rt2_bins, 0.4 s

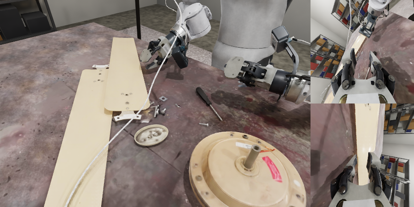R 413 -132 42, 86 -18 -47, 42 -28 86, 29. L 338 142 109, 20 -98 -5, -72 -12 -68, 39. Camera 806 355 384, -51 -57 -65, -74 67 0

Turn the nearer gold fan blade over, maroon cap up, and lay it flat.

0 128 128 127 128 128 128 199 122 123 125 129 124 122 178
